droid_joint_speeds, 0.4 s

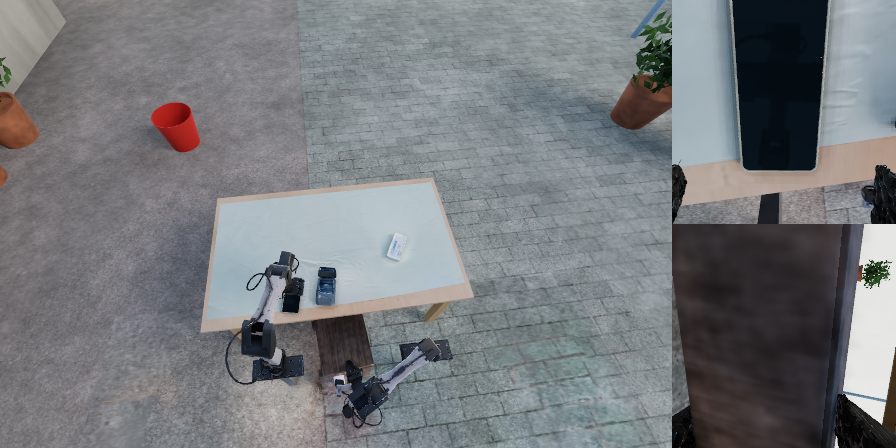R joints 118 183 94 -30 66 35, 12 5 251, 91 24 -34, 34 4 94, 60. L joints -14 89 72 -67 0 -5, 283 244 636, 10 -2 -100, -16 -99 0, 93. Camera -199 92 1910, 53 -5 -85, -10 -99 0

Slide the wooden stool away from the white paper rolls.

[-0.08, -0.04, -0.12, 0.26, 0.05, -0.19, 0.78, 0.00, 0.00, 0.00, 0.00, 0.00, 0.00, 0.00]
